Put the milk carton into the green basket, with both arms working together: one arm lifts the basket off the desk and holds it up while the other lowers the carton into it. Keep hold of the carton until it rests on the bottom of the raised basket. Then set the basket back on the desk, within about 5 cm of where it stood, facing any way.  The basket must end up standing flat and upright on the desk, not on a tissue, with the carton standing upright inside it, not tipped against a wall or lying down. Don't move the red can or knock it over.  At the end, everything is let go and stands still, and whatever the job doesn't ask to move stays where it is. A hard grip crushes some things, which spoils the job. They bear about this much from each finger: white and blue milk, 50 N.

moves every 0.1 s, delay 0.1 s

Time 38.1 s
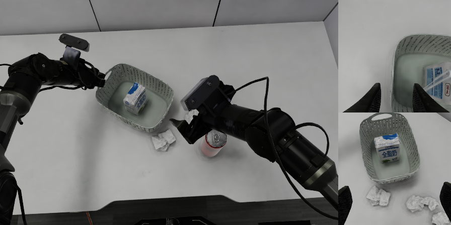C571 R509651307447571546565500576091 L450675338534587537588484456032

L497487497
L498495499
L499498500
L499498500
L499497500
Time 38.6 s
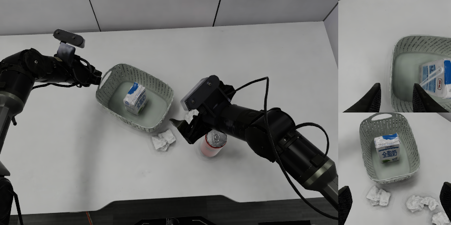C571 R509651307447571546565500576091 L450672337534587536588484456032

L499498500
hold
hold
hold
hold
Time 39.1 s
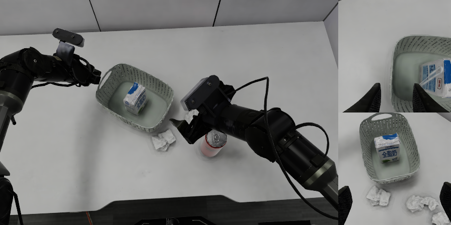C571 R509651307447571546565500576091 L450672337534587536588484456032

hold
hold
hold
hold
hold
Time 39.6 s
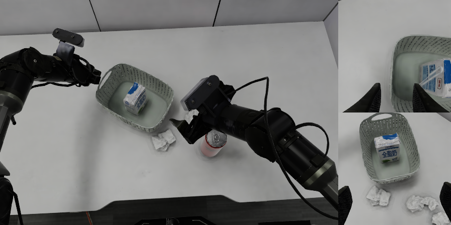C571 R509651307447571546565500576091 L450672337534587536588484456032

hold
hold
hold
hold
hold
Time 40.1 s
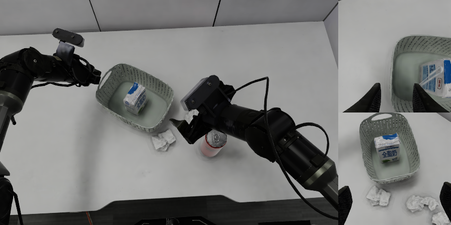C571 R509651307447571546565500576091 L450672337534587536588484456032

done
